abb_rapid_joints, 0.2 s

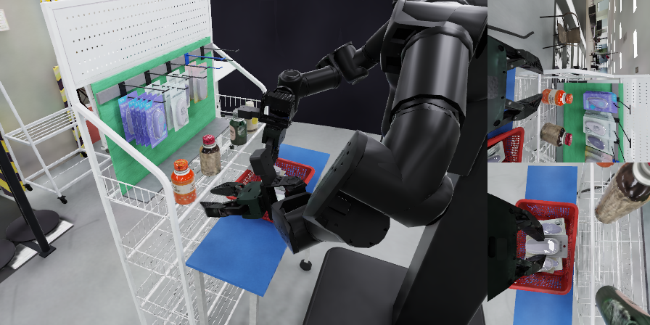R joints -37 -21 66 -89 -125 33 -81, 365 1 5, 8 7 -99, 4 -100 -7, 37. L joints -2 72 -68 -110 50 -34 47, 416 315 86, 96 0 -29, 0 -100 0, 54. Camera 50 872 618, 36 -76 -54, -91 -42 0
T_ROB_R: MoveAbsJ [-36.9,-20.8,65.9,-89.3,-124.6,33.1,-80.7], vmax, fine, tool0;
T_ROB_R: g_MoveTo 37.1;
T_ROB_L: MoveAbsJ [-2.0,71.8,-67.9,-110.3,50.3,-34.0,46.9], vmax, fine, tool0;
T_ROB_L: g_MoveTo 53.8;

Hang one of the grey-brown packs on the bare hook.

T_ROB_R: MoveAbsJ [-36.8,-21.6,65.9,-91.9,-124.7,32.4,-81.1], vmax, fine, tool0;
T_ROB_R: g_MoveTo 22.6;
T_ROB_L: g_MoveTo 54.7;
